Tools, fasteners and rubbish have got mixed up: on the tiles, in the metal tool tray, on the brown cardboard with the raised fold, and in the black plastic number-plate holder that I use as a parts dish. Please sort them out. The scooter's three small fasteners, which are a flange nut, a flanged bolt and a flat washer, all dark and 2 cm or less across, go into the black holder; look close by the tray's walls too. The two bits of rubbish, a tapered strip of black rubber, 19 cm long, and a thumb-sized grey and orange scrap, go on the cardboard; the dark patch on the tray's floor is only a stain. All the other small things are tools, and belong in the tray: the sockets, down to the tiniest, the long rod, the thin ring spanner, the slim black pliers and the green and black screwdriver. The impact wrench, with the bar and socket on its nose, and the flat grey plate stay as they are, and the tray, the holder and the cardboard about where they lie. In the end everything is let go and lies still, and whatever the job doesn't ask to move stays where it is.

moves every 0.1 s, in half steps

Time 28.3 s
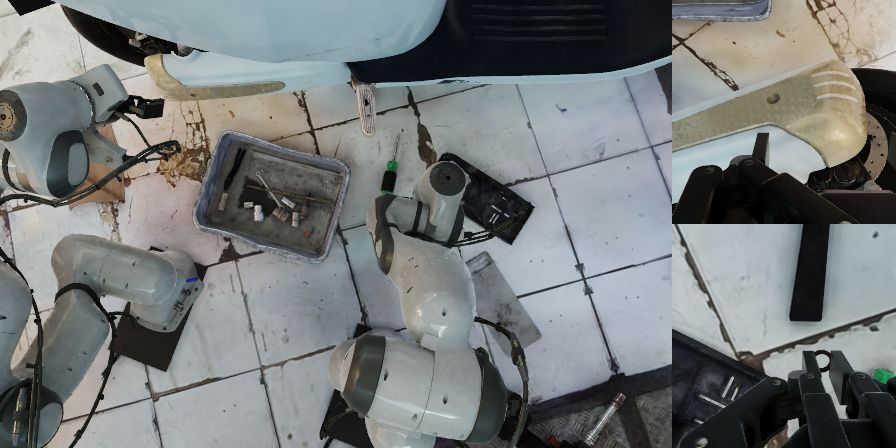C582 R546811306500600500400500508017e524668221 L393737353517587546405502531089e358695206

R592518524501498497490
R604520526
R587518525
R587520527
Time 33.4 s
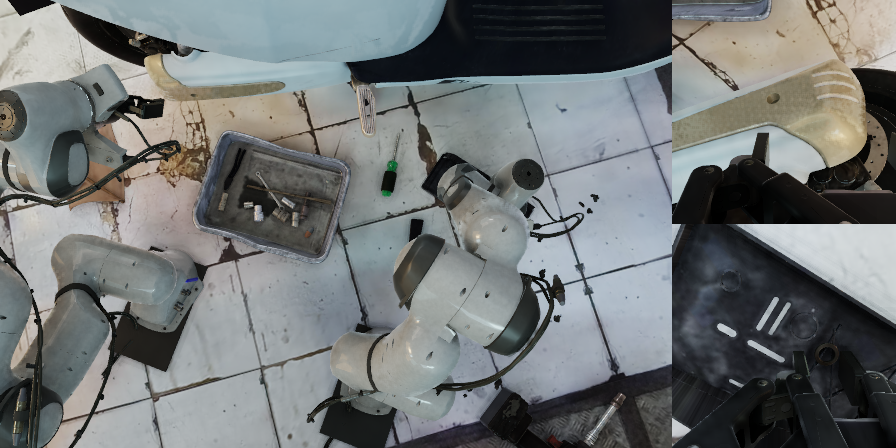C582 R591832314500600501400500507031e542681253 L393737353517587546405502531089e358695206

hold
R499482496 L488528496495494497460
R499464498 L475554489489490498460
R499460498 L475560489489488498460
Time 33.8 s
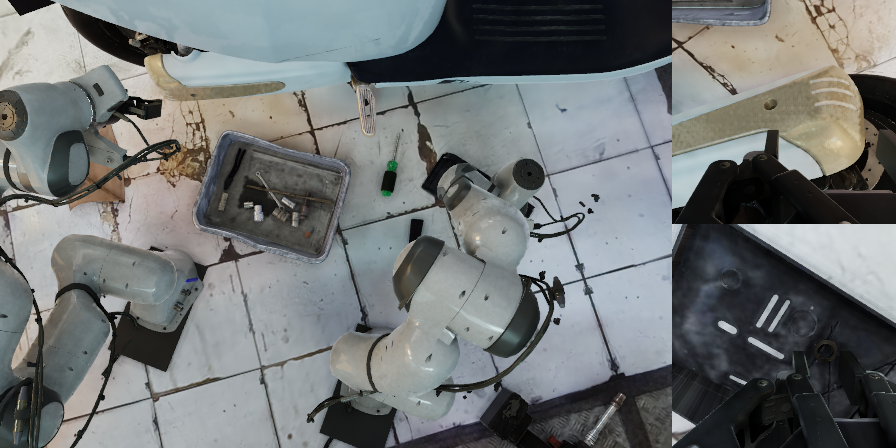C582 R591830314500600501400500507031e542681251 L391740352517588544405503530070e359695206

R503450495 L469572489486486496460
R506446494 L465580491486484496466
R510442492496502501500 L461590492485482494477
R509454490 L469572496488484496487
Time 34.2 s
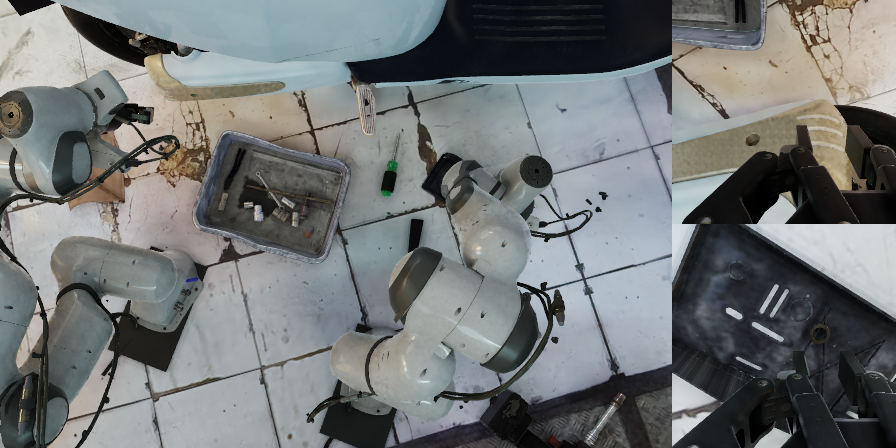C582 R592823315499600503400499507031e540678247 L387751350516591537403507523033e362694207

R527456497494504502500 L468574498489484498500
R543456502495508504500 L466576501489482498500
R560454509494510506500 L461588503487480498500
R556464509496508506500 L466574505489484499500
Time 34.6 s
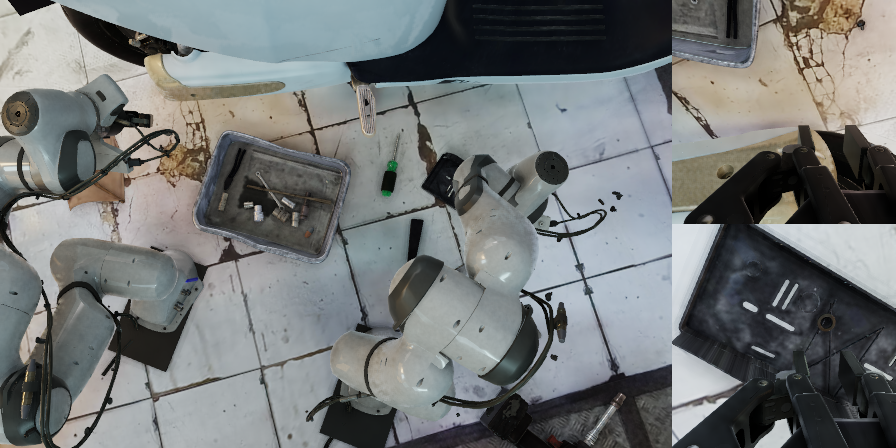C582 R596816315497600502401497510031e540676244 L382762350515594532402510515031e364690210

R562466515496508508500 L464576506489484499500
R565470518497510510500 L463580504487484500500
R573468524496512512500 L459588503485482501500
R564480521494510508500 L465574503487484500500
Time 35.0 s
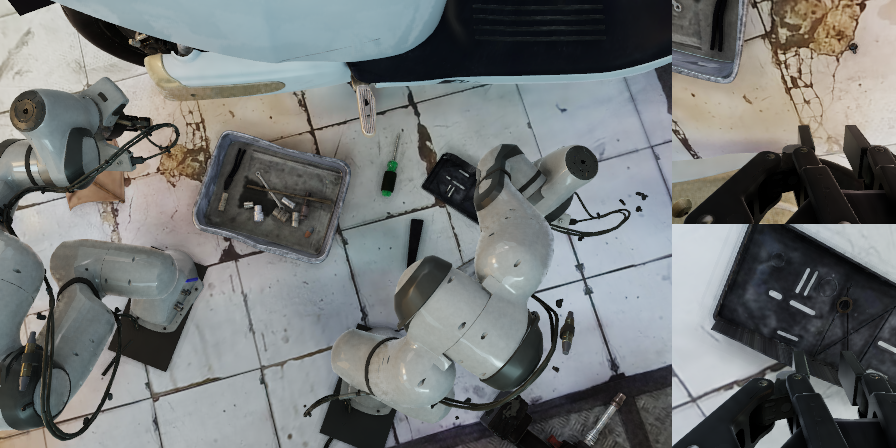C582 R604809316493600503402492515031e542677243 L378773350514595527401512507031e367685216

R572486524494510508500 L463576504488484502500
R574492526495510510500 L463580504488482502500
R584492529496510512500 L459590503486480503500
R574498526495508510500 L467576503488484502500
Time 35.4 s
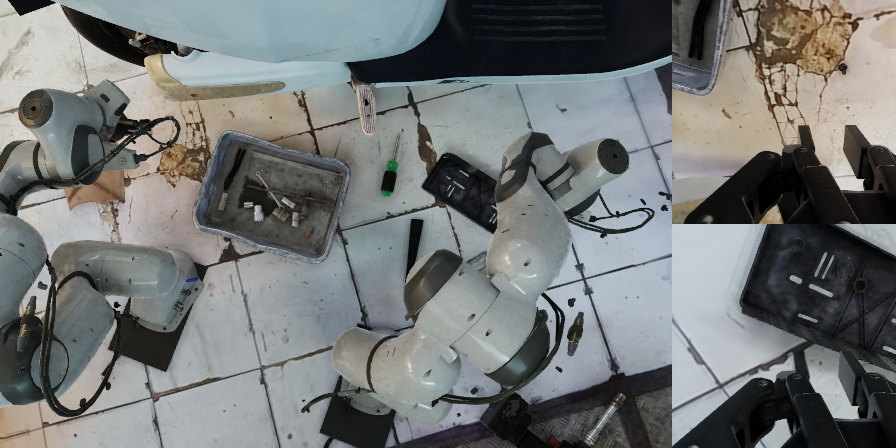C582 R612805319488599504403488520031e545679245 L373784350512597521401513498031e368678225

R574498526495508510500 L467580503486484503500
R570498527493510511500 L467584507484482503500
R573494528493510511500 L465592508485480505500
R563498523494508508500 L469576508487484504500
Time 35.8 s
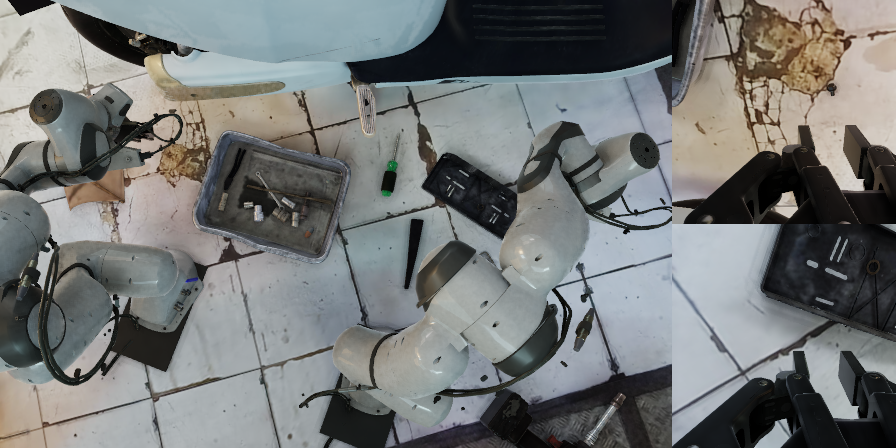C582 R620801321484599505405483525031e550682248 L369796350510598516401512489031e370673238

R546506518493506504500 L473580513485484507500
R530514513493502504500 L476580517485484507500
R518518509494502502500 L477580520485482507500
R513518508494502502500 L482574521485484507500
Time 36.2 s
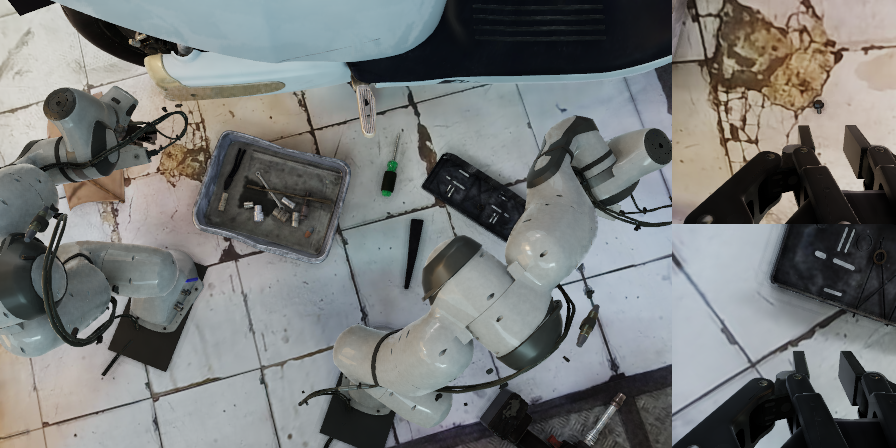C582 R624801323483598505405482526031e552684250 L366805350507599510402509482031e371669252

R512516504 L488564521487486506500
R512514504 L495554523489490504500
R512514504 L501544521491490503500
R510510503 L505536520494492502500
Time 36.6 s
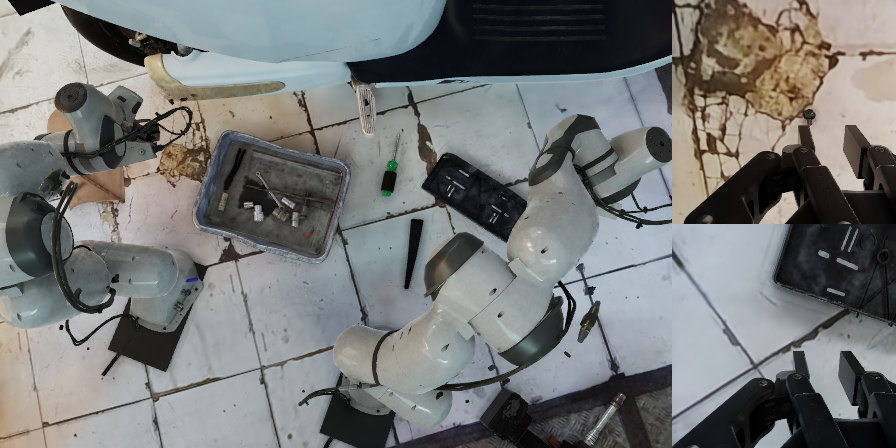C582 R625802323482598503405482526031e553685251 L364814352504600504403504476031e372668267

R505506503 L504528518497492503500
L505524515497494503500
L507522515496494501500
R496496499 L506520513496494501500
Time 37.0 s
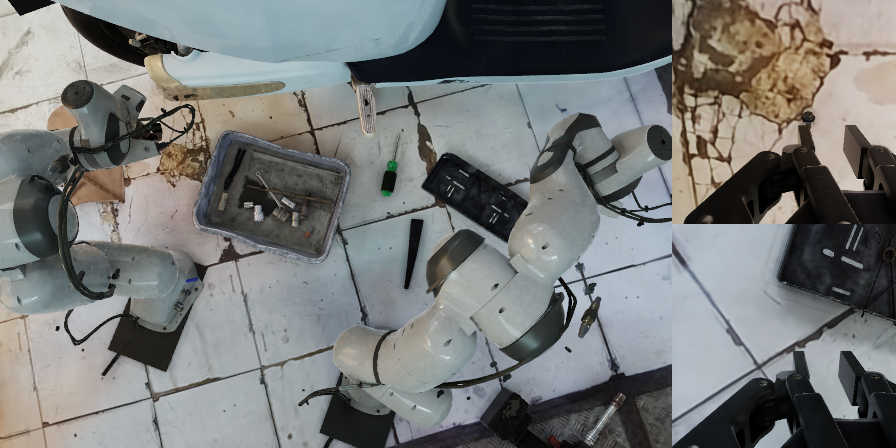C582 R626803323482598503405482526031e554686253 L363818352502600501404502474031e373668274

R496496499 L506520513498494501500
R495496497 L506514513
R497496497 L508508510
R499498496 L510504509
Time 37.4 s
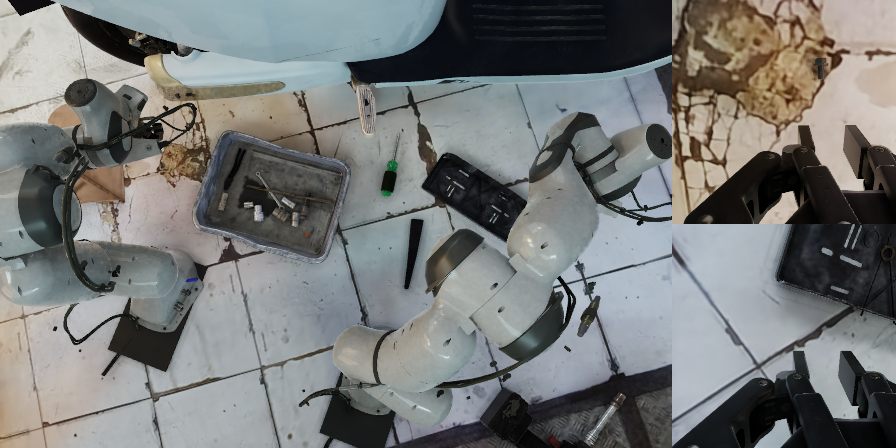C582 R625803324482598502405482527031e554686253 L363820353502600500404502472031e373669277

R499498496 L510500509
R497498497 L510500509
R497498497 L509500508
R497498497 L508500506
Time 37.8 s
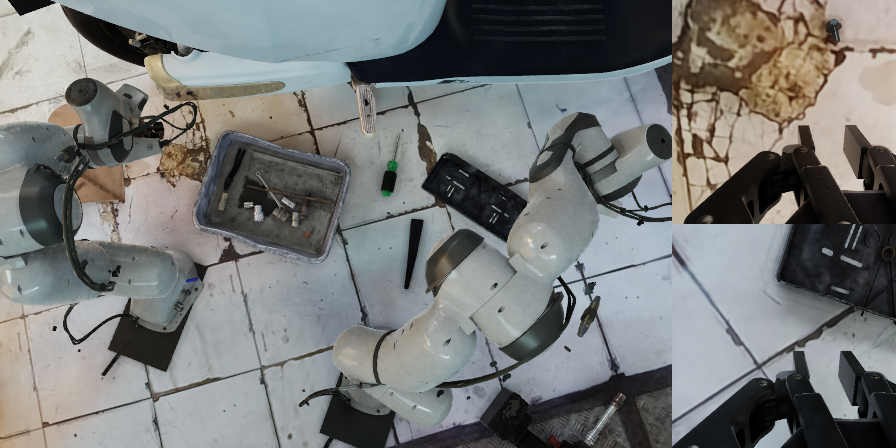C582 R626803324482598502405482527031e554686253 L364820354502600500404502472031e373669278

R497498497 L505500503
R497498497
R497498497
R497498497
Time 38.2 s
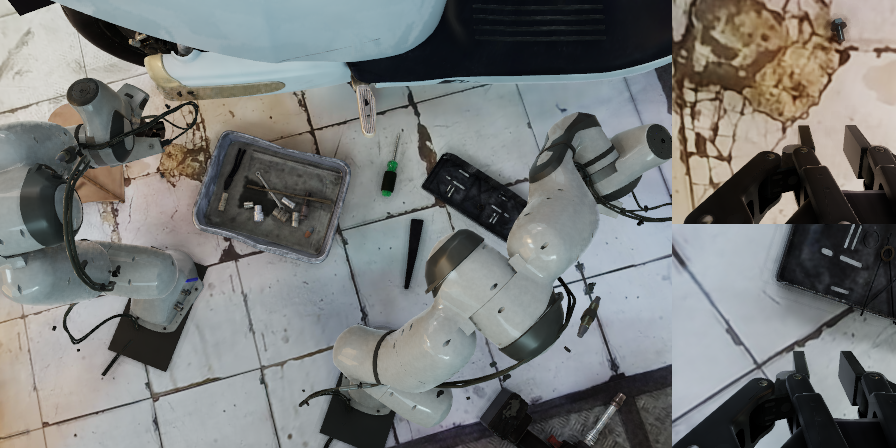C582 R625803323482598503405482527031e554686253 L364820354502600501404502471031e373669278

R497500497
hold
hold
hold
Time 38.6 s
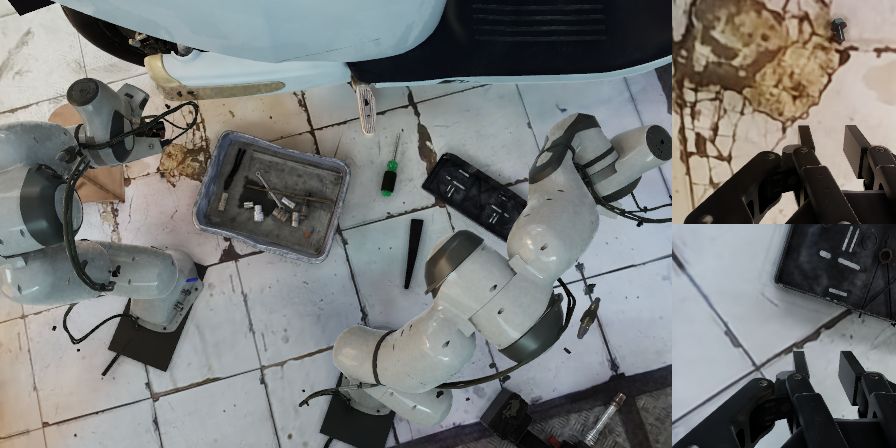C582 R625803323482598502406482527031e553686252 L364820354502600501404502471031e373669278

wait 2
L505494471498490501500
L507488441494480500500
L510486431494478500500
L512488411494476500500
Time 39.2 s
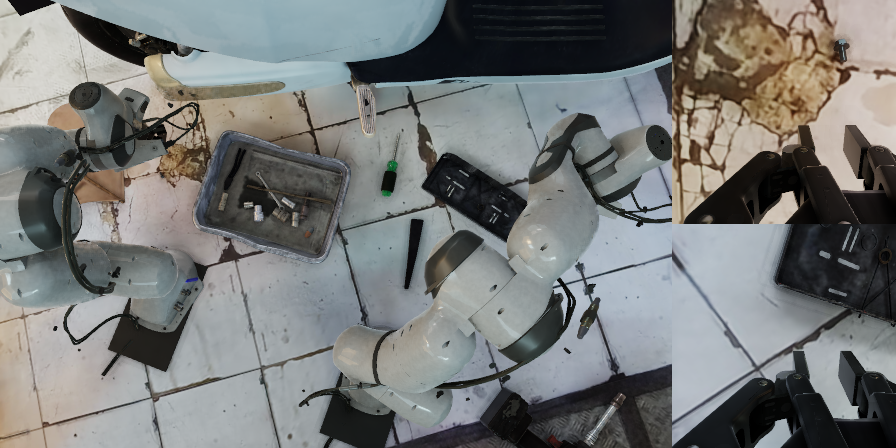C582 R625803323482598502406482527031e553686252 L365821350502600498407501463031e373669276

L512492399494474500500
L511494397494474500500
L509512415496480499500
L508526436497488499500
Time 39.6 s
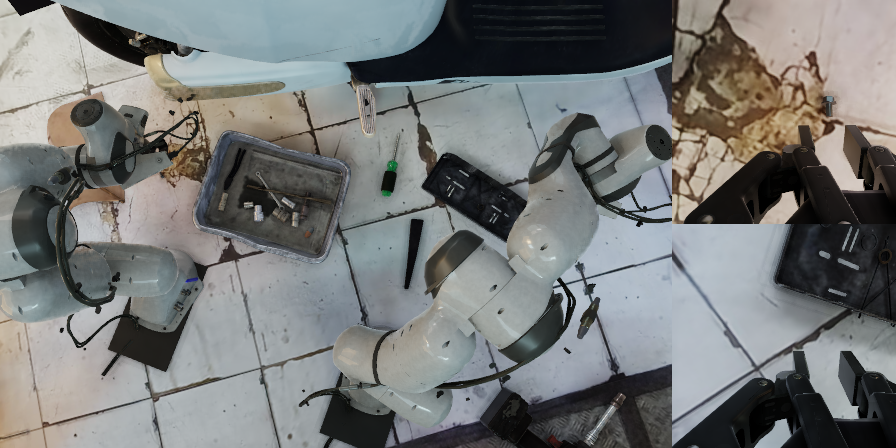C582 R625803323482598502405482527031e553686252 L367822339503600495412500452031e373668269

L505534458500494500500
L502538474
L501538483
L501538489
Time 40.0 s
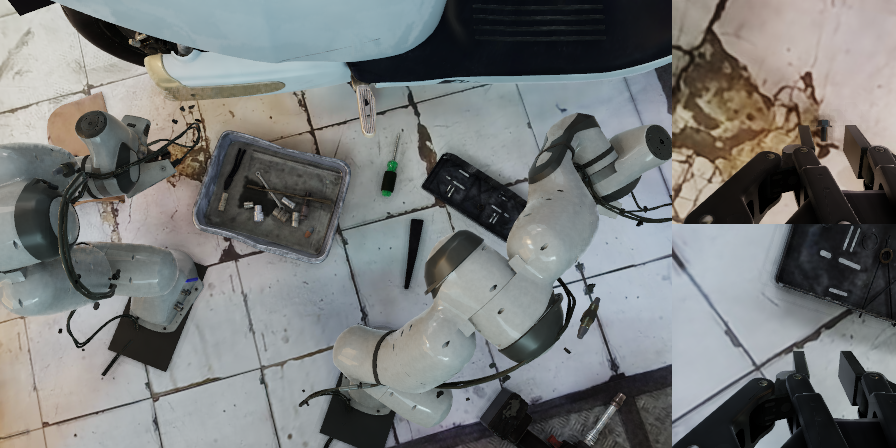C582 R625803323482598502405482527031e553686252 L367827335503600495414500449031e373668273

L501536491
L502534493
L498524494
L496514495
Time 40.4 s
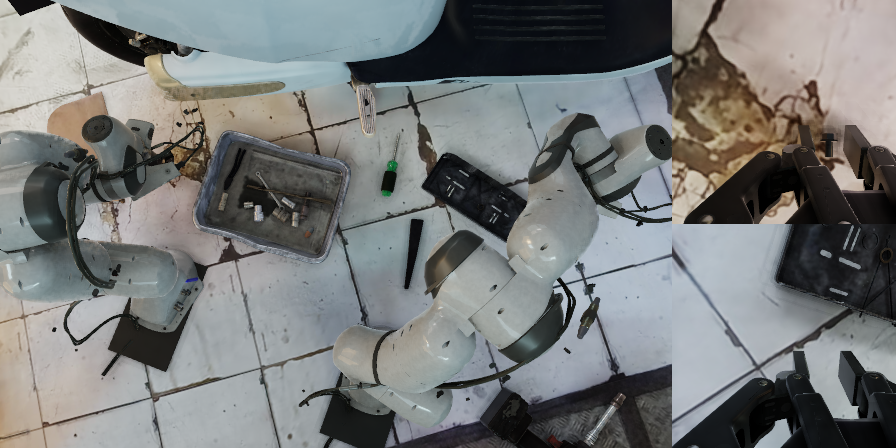C582 R625803323482598502405482527031e553686252 L368831334503600495415500448031e374669280

L495506497
hold
hold
hold
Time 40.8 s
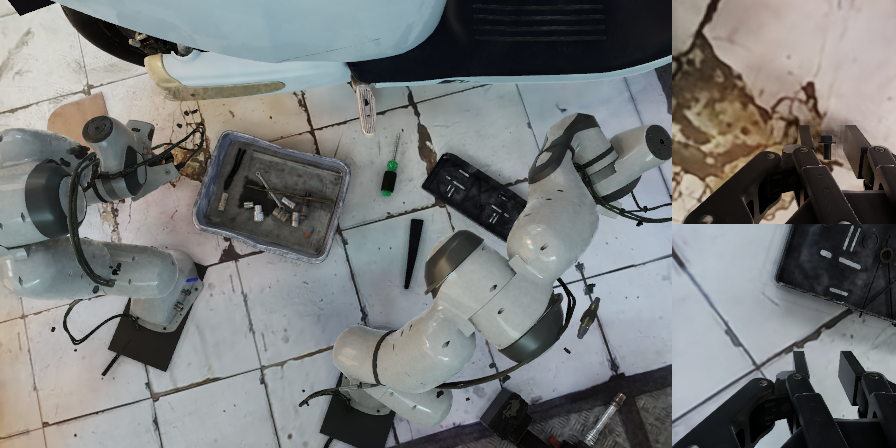C582 R625803323482598502405482527031e553686252 L368832334503600495414500448031e374670281

L498498501500504500468
L500500500500502500468
L500500500500502500471
L500500500500502500482
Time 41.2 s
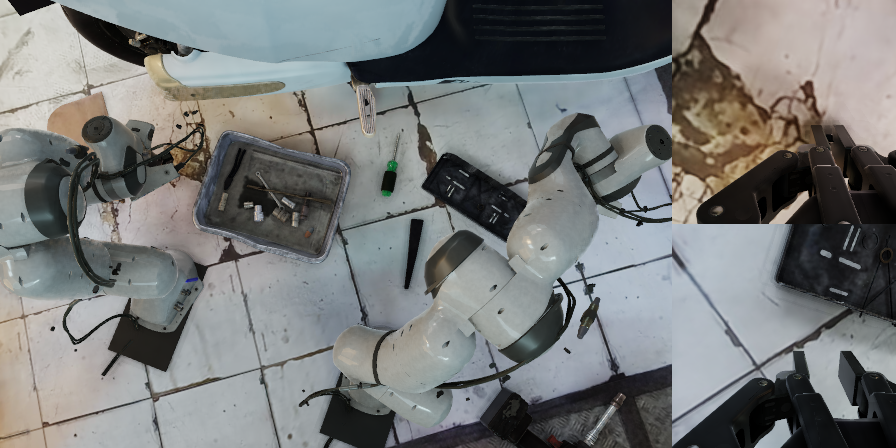C582 R625803323482598502405482527031e553686252 L367832334503600495414500450013e374670281

L500500500500500500487
L500500500500500500487
L500500500500500500487
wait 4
L500492500
L500482500
L500474500
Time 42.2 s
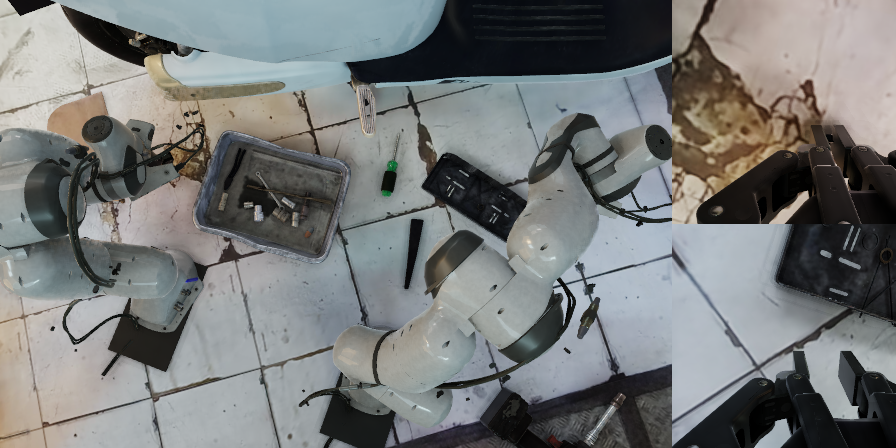C582 R625803323482598502405482527031e553686252 L367832334502600495413500451013e374669280

L500464500
L501454496
L503448495
L511436488497494497490
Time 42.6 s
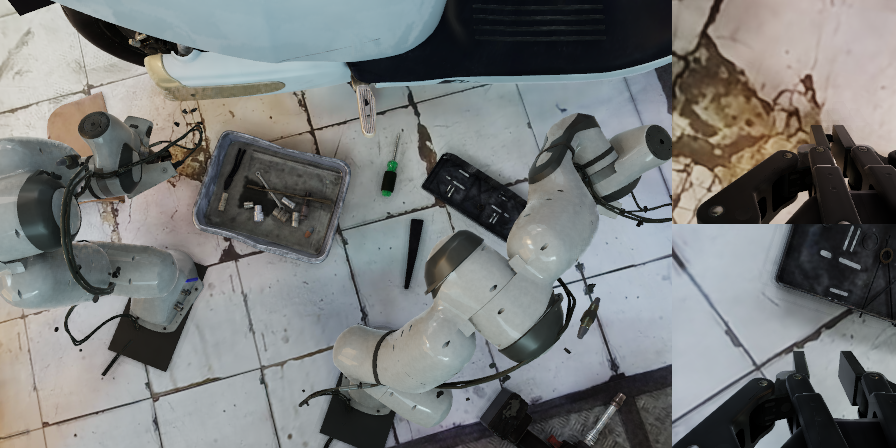C582 R625803323482598502405482527031e553686252 L367829335503600495413500451013e373669276

L517428482494494496490
L516440484495494497490
L511456488
L502474489
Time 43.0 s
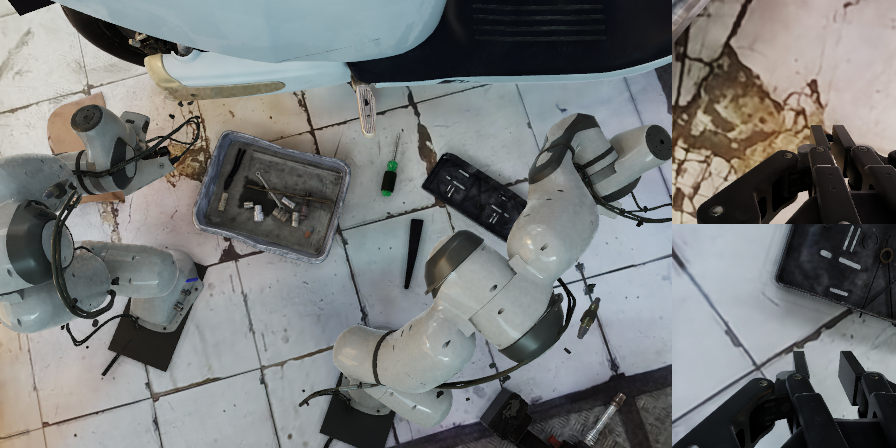C582 R625803323482598503405482527031e554686252 L370821334506600493413502450013e372668264

L497486486
L497492484
L497494484
L498492488
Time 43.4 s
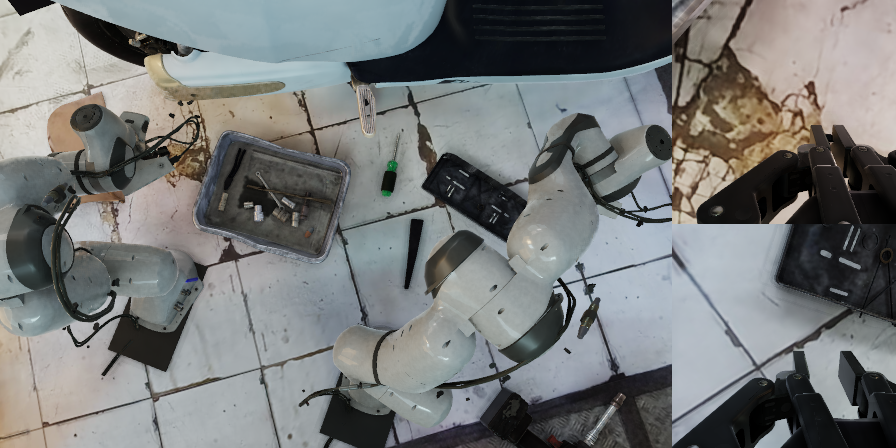C582 R625803323482598503405482527031e554686252 L370821333505600492414500449013e372668262

L499494492
L501494496
hold
hold
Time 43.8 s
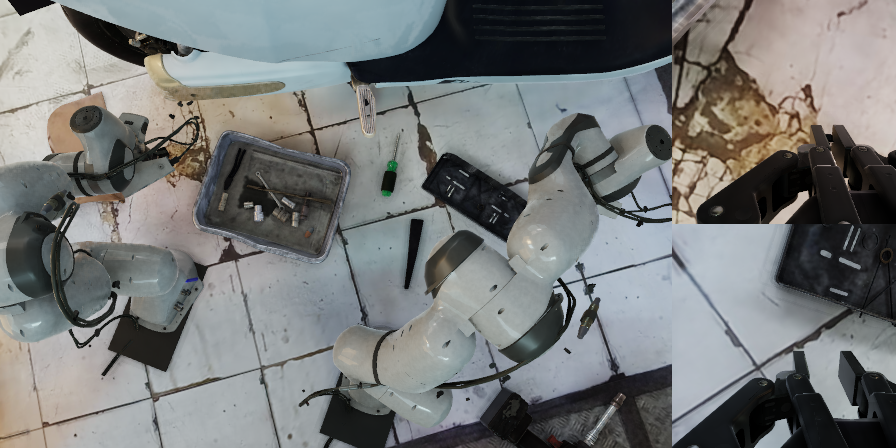C582 R625803323482598503405482527031e554686252 L370820332505600492414500449013e373668259

hold
hold
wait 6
L518488492495500497490
L538472481490498497490
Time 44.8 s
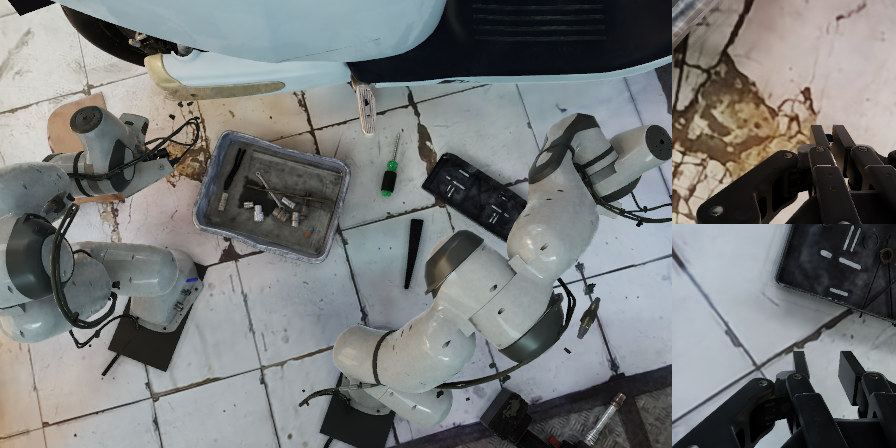C582 R625803323482598502405482527031e554686252 L370820331505599491414499449013e373668258

L561458475489494493490
L581444477491492492490
L593440477492492490490
L573452484495494491490
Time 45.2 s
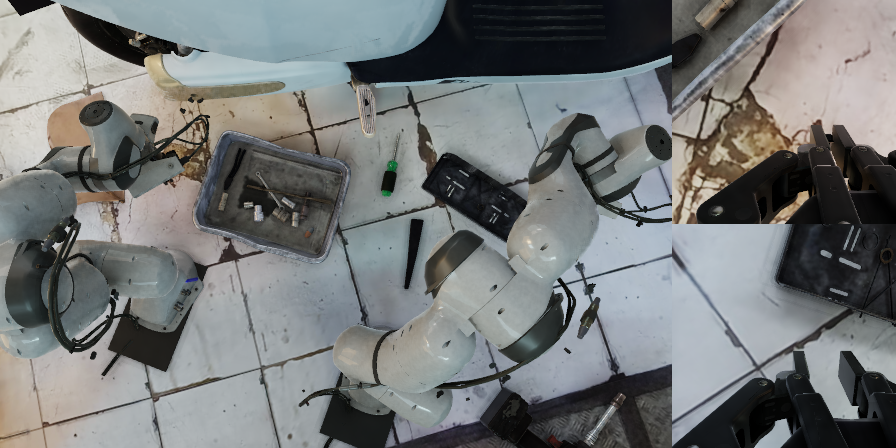C582 R625803323482598502405482527031e554686252 L379814327506599484415497447013e372669250

L577458484497494491490
L583462484497492491490
L597464480495492491490
L582470485497494492490
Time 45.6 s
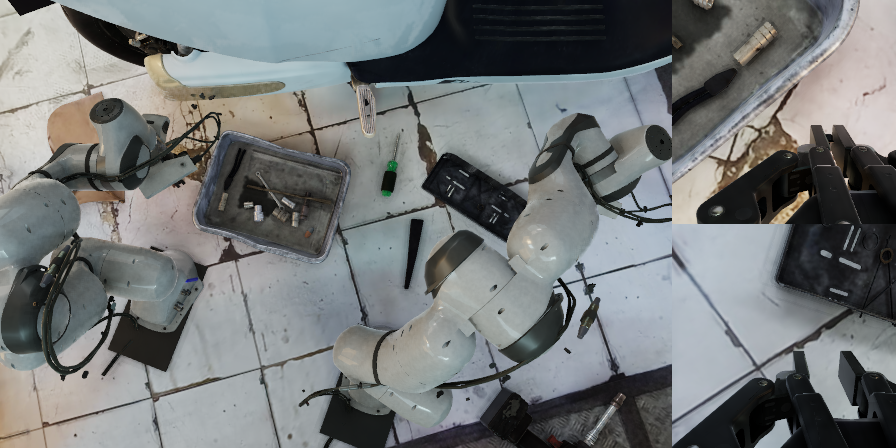C582 R625803323482598502405482527031e554686252 L388810324509598482417497445013e371670244

L586472486497494492490
L590474486499492492490
L602474484499492492490
L585478488500494494490
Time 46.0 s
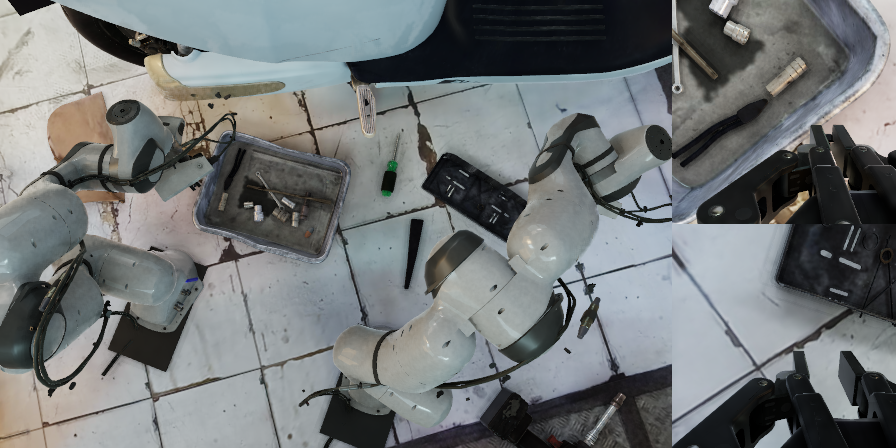C582 R625803323482598502405482527031e554686252 L401807321511598481418498443013e369671242

L589480489500494494490
L594482491500492494490
L606484489499492492490
L589488493500494494490
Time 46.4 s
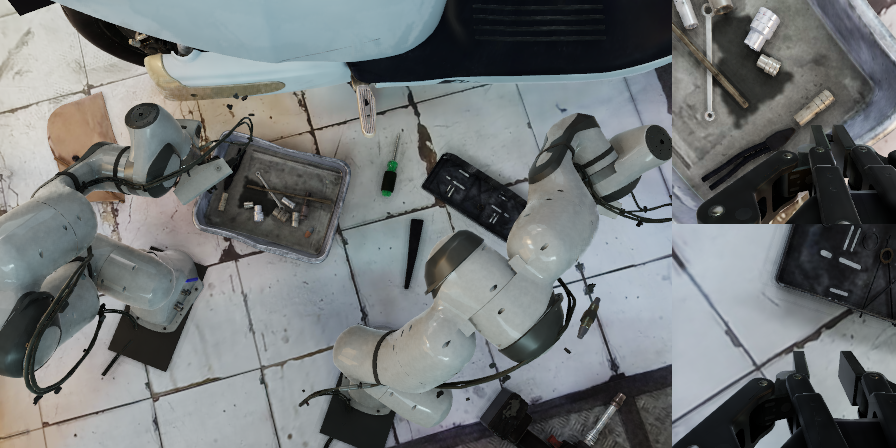C582 R625803323482598502405482527031e554686252 L411806319512597481419498441013e368671241

L592492496502494493490
L595496499502492493490
L608500499502492493490
L591502501503492495490
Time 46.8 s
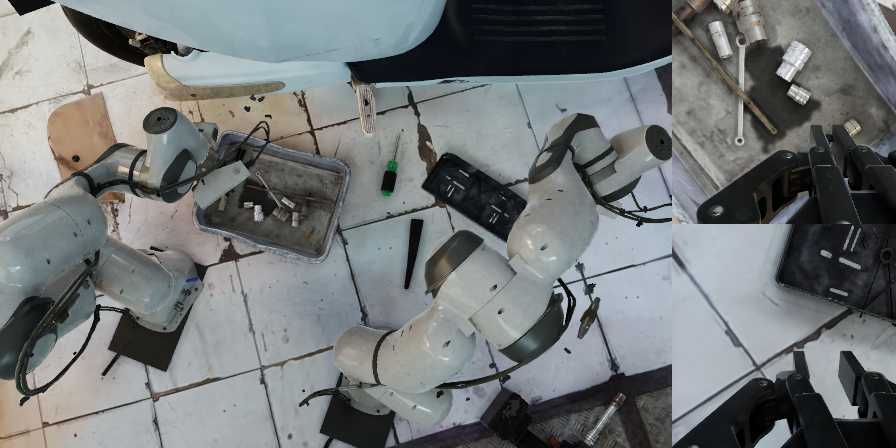C582 R625803323482598502405482527031e554686252 L424804317515597482421501439013e368671244

L593506500503492495490
L597508501503492495490
L609508499503492495490
L591508501501494496490
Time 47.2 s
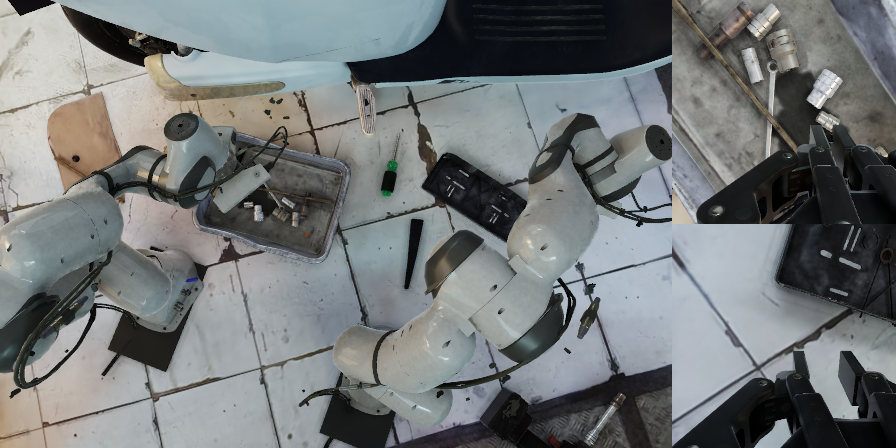C582 R625803323482598502405482527031e554686252 L435804316516597484423502437013e371670248

L593508500501492496490
L597510501503492495490e553490552
L609510499503490495490
L589510500503492495490
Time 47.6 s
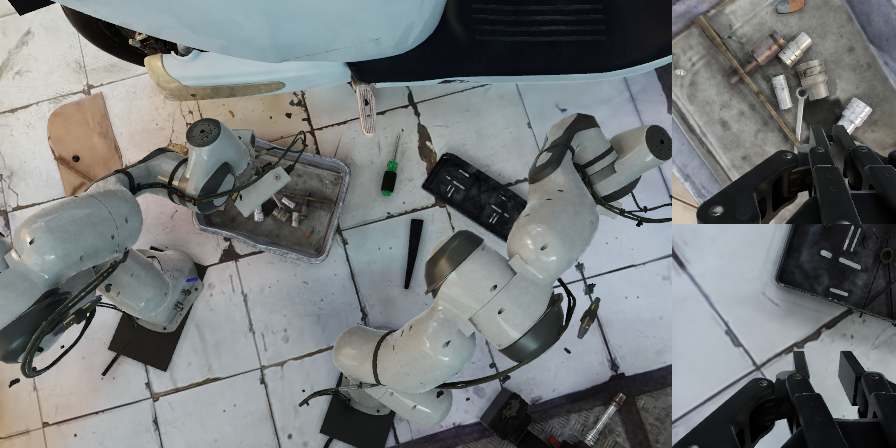C582 R625803323482598502405482527031e554686252 L447805315517598486424504435013e375669253

L590510499501492496490
L597512499502492493490
L609512497502492493490
L618514494502490493490
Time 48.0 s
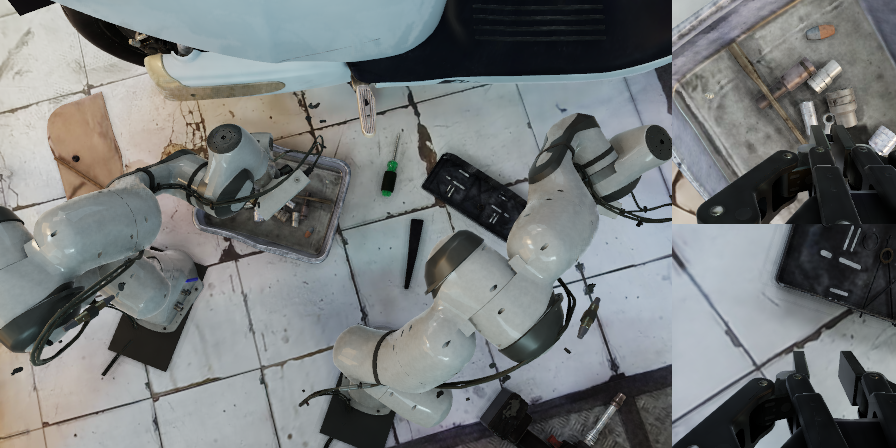C582 R625803323482598502405482527031e554686252 L458805314518598488426506433013e381668257

L622516492502490493490
L623516494502490493490
L594516498501492496490
L592516498501492496490
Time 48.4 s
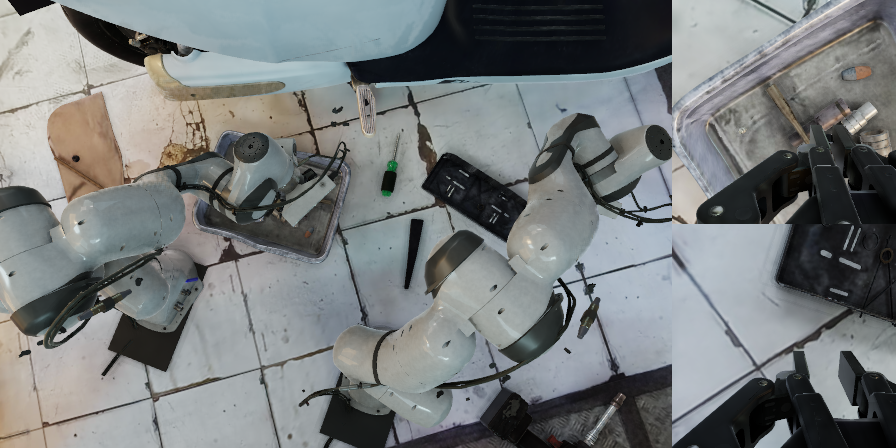C582 R625803323482598502405482527031e554686252 L472806312521597490428508431013e388668264

L595518499501492497490
L608518499503492495490
L592516498503492495490
L596518497503492495490
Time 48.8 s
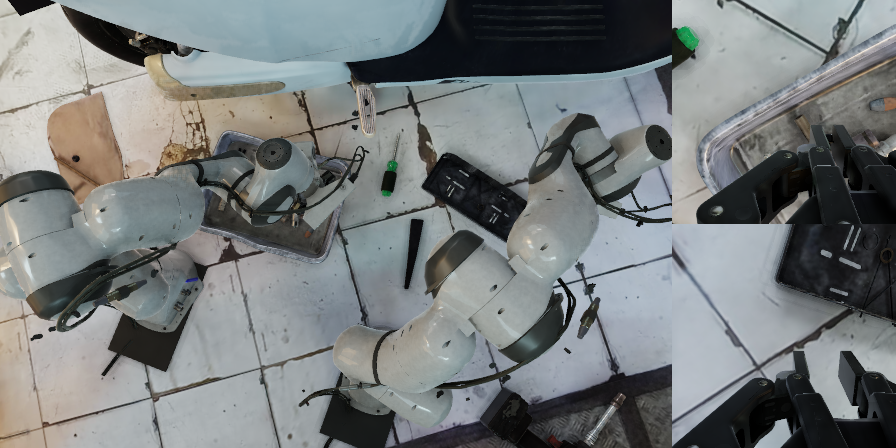C582 R625803323482598503405482527031e554686252 L484806311522597493430510429013e394669269

L599520498503492495490
L609520499503492495490
L592520498501492496490
L595522499501492496490
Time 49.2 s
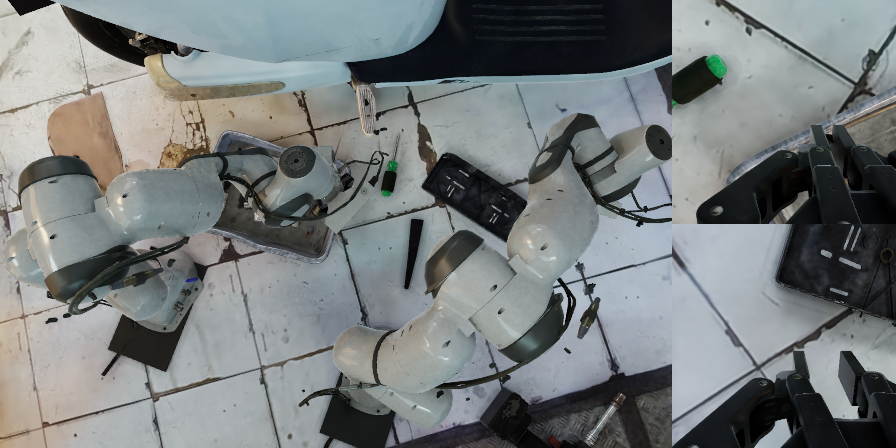C582 R625803323482598503405482527031e554686252 L496807310522597495432512428013e400672275

L600524502501492496490
L609524503503490495490
L592524505500492494490
L595528506500492494490
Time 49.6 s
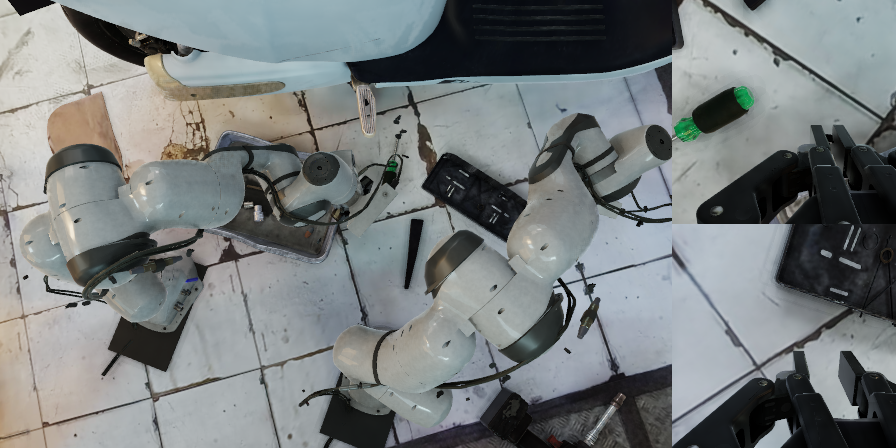C582 R625803323482598503405482527031e554686252 L506808309523597497434514426013e405674280

L597530507501492496490
L607530510501490496490
L591528507501492496490
L592532511501492496490
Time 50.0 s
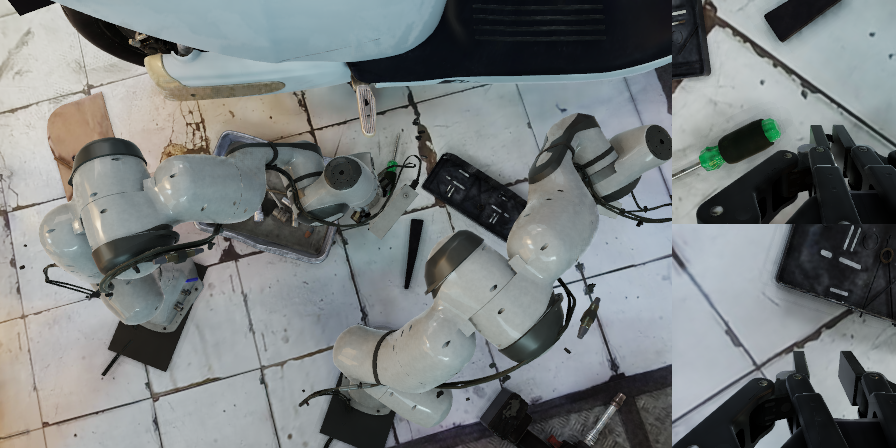C582 R625803323482598503405482527031e554686252 L520809308525597499437516424013e414679284

L596536514501492496490
L605538517501492496490
L587536515499494498490
L589538520499492498490
